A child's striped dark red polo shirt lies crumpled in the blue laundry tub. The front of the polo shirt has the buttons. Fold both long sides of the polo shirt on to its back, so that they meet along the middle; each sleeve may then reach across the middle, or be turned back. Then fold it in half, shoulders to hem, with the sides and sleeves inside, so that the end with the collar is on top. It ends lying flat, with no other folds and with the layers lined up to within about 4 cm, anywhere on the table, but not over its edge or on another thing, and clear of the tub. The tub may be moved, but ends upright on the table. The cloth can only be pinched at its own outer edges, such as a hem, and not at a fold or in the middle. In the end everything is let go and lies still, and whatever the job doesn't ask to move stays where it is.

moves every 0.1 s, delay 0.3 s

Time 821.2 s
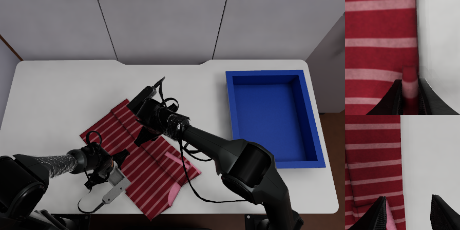C569 R491705321501598519572486568034 L449731289501600501427501432012

R549468511504507507500 L521455515499500499490
R544474508503506506500 L520470514497500501490
R540479506503506505500 L519481513495500503490
R525487502502503504500 L513489507495500503490
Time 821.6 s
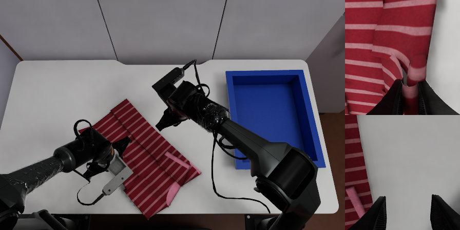C569 R509691327495597525579488560034 L455713294503600503427504432012

R526488501502504504500 L513497508495499503490
R532487501502506505500 L515503510495499504490
R539485501503507505500 L519507514495499505490
R528488501503505504500 L514504510497499503490
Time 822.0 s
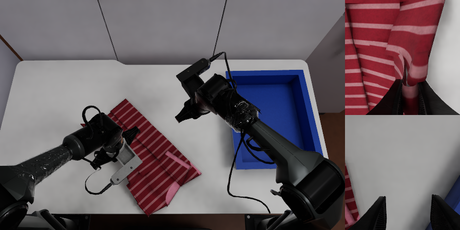C569 R519685329493595529583490555034 L460710298499600498426498433012

R528490499503505504500 L511507509498499503490
R532490497503507504500 L510511509498499503490
R539489497504509505500 L512515512497500504490
R528492497503506504500 L509509509498500503490
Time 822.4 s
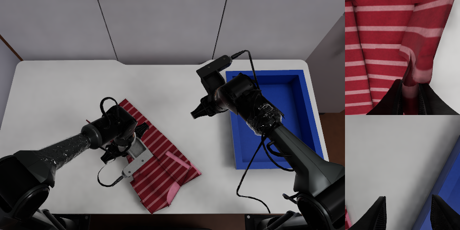C569 R530681330492594533587491549034 L465713301494600494427492432012

R528493496503506504500 L505512505497500503490
R533494494503508504500 L502516501496500504490
R540493492504510504500 L502521500495500505490
R528494494503507503500 L502513501497500503490
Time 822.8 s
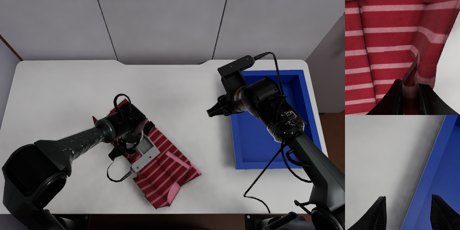C569 R541679329492593537591492540034 L468719304490599491427487433012

R528496492504507503500 L502506502
R532497490504509504500 L501504501
R539497487505512504500 L501504501
R527497491504508503500 L501504501
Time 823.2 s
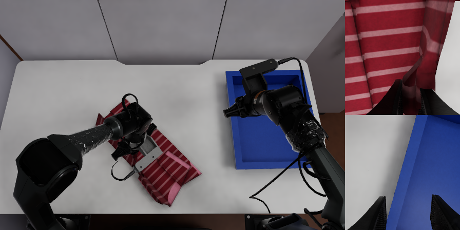C569 R552677327493591541595493531034 L468723304486598487428481433012

R526499489504509503500 L501504501499500500524
R530500486505511503500 L501504501499500500524
R535501484505513504500 L501503501500500500517
R535502482506514503500 L503484502502500498500
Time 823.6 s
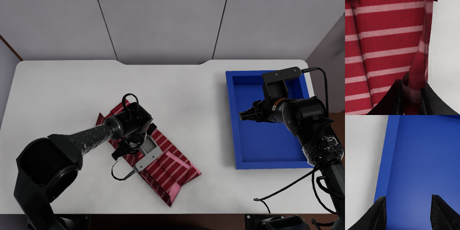C569 R563676323496589546598494519034 L468723304486598487428481433018

R533503481506514503500 L505468503504499496500
R531504481506513503500 L506457503505500496500
R531505479506515503500 L518462502505494495500
R532506477507516502500 L528472499506488495500
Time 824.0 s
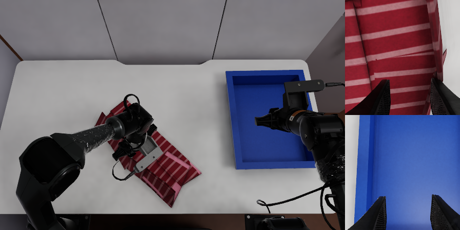C569 R575677317502586551600496502034 L468722304486598488428482433034

R525506480506513502500 L528482498505487496500
R525507479506514502500 L528487494504484496500
R525509476506516502500 L528489491503481496500
R520507481505514501500 L522492492502484497500
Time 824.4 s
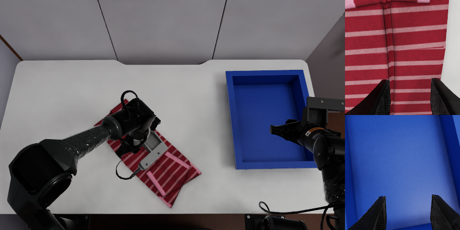C569 R585679310509583554599498486034 L474714305491599493431489428034

R510504489504508501500 L524495490502482497500
R503501497503503501500 L526498488502480497500
R501500499 L530500485502476497500
L531501484501474497500
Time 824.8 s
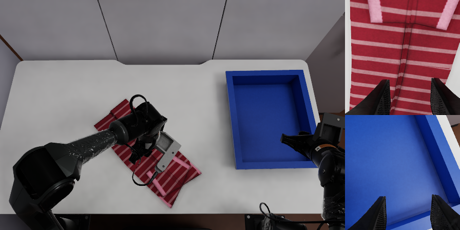C569 R592681303517581556596500471034 L482712303494600497446494416034

L530503483501474497500
L529504483501474497500
L529505482501474497500
L528506481501474497500
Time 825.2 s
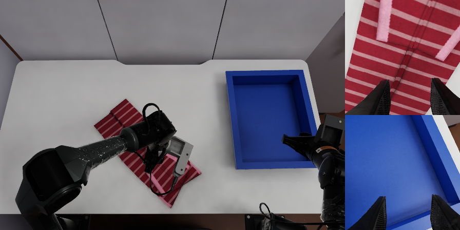C569 R593681303518580557595500470034 L491713297495600498470496405034

L527507479501474497500
L526508478500475497500
L524508478500476497500
L522507481500479498500
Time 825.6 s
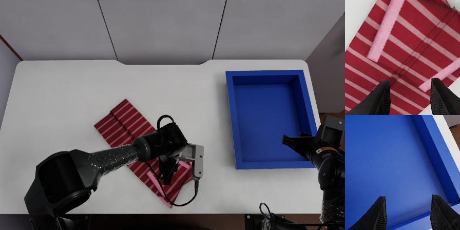C569 R593681303518580558595501470034 L498717291495600499498499400034

L519506484500482498500
L513502490500488498500
L511501492500490498496
L510500492500491498500
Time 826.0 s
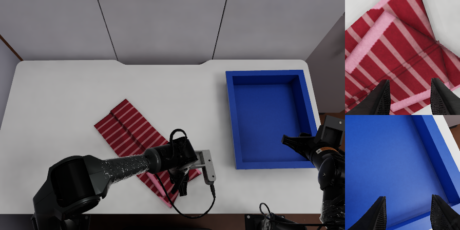C569 R593681303518580558595501470034 L504721284495600499521500402034

L510501492500492498500
L510500492500493497500
L510500493500493497500
L509500493499493498500
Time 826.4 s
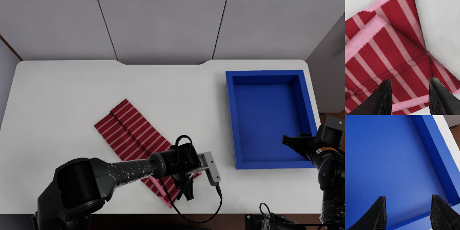C569 R593681303518580558595501470034 L506723282495600499531501405031

L508501492499493499500
L507500494499495499500
L506498496500496498500
L506496498500498498500
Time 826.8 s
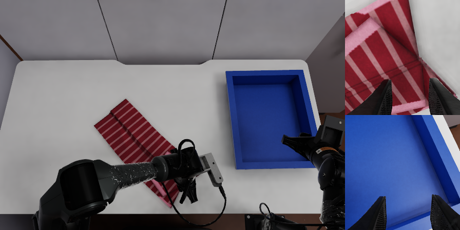C569 R593681303518580558595501470034 L507724280495600499537501407031

L505496498
L505496499
L505496499
L504496499
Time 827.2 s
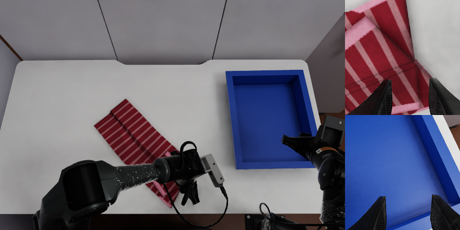C569 R593681303518580558595501470034 L508725279495600499539501408031

L503497499
L502498499
L501498500
hold
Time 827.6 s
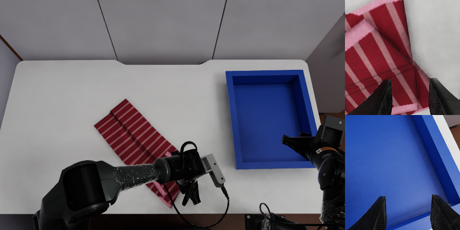C569 R593681303518580558595501470034 L509724279496600498540500408031

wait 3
L511504509501493498500
L523509517501487497500
L520510516501488498500
L509524511500491501500
L500536506499494503500
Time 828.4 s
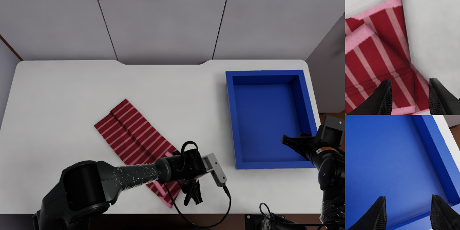C569 R593681303518580558595501470034 L513724280499600499544500410031

L498532504499496503500
L497524504499498502500
L497517503
L496517502
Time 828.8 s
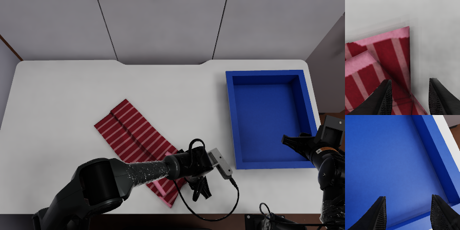C569 R593681303518580558595501470034 L516731283499600499551500414031

L495518501
L494519501
L494520501
L493516501499500503469
